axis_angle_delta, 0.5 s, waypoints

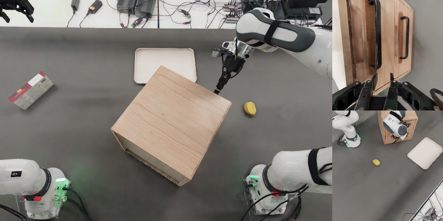R 358 256 271, -57 40 -72, 59 -41 -70, 30. Camera -44 515 1044, 39 -4 -92, -4 -100 2

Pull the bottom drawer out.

position: 6.5 3.6 -8.2; rotation: 0.56 0.83 0.03 11.0; gripper: 3.6
